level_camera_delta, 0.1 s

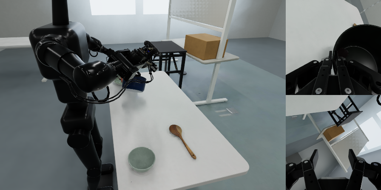R 48 313 898, 33 36 87, -68 -55 48, 67. L -36 551 1109, 56 50 -66, -19 -70 -69, 8. Camera 657, 0 51 86, 100 0 0

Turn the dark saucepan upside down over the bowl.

R453514516483482488499 L468495481476495507492
